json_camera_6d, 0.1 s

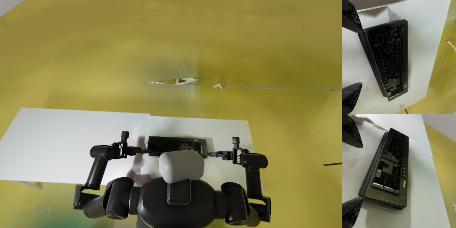R 284 280 1303, -69 3 73, 73 7 68, 92. L -175 256 1304, 68 9 73, 73 0 -68, 92. Camera 1378, 3 -56 -83
{"right": {"position": [0.284, 0.280, 1.303], "rotation": [0.034, -0.997, 0.073, 0.728, 0.074, 0.682], "gripper": 0.092}, "left": {"position": [-0.175, 0.256, 1.304], "rotation": [0.055, -0.996, 0.066, 0.730, -0.005, -0.684], "gripper": 0.092}}

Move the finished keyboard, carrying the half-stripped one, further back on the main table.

{"done": true}
